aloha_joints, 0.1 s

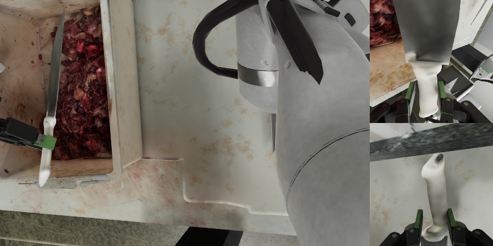R joints 24 50 5 -100 114 178 -84, 612 3 83, 41 31 -86, 4 -95 -32, 42. L joints -79 -68 105 -112 36 88 1, 373 446 245, -39 -57 -72, 14 -81 57, 41. Camera 453 -14 841, -6 28 -96, -2 -96 -28
[-1.385, -1.184, 1.831, -1.962, 0.636, 1.531, 0.026, 0.45, 0.427, 0.877, 0.081, -1.742, 1.993, 3.109, -1.463, 0.46]

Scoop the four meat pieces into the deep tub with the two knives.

[-1.329, -1.062, 1.749, -2.208, 0.749, 1.703, -0.113, 0.01, 0.382, 0.892, 0.148, -1.805, 1.492, 3.216, -1.094, 0.03]
